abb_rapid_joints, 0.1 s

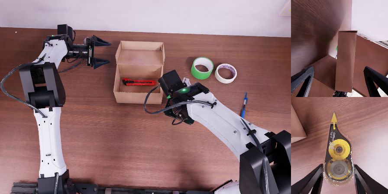R joints 29 92 60 -48 14 49, 289 -127 100, 27 -11 -96, -35 -94 1, 47. L joints 8 155 130 -49 71 -40, 560 182 85, 24 -92 -30, 45 -17 88, 79. Camera -4 -18 802, 45 3 -89, 5 -100 0
T_ROB_R: MoveAbsJ [29.1,91.7,60.3,-48.3,13.7,48.9], vmax, fine, tool0;
T_ROB_R: g_MoveTo 47.2;
T_ROB_L: MoveAbsJ [8.4,155.3,130.5,-49.2,71.4,-39.8], vmax, fine, tool0;
T_ROB_L: g_MoveTo 79.3;

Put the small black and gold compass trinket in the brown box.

T_ROB_R: MoveAbsJ [29.0,91.4,70.2,-53.6,11.4,37.4], vmax, fine, tool0;
T_ROB_R: g_MoveTo 3.5;
T_ROB_L: g_MoveTo 80.2;
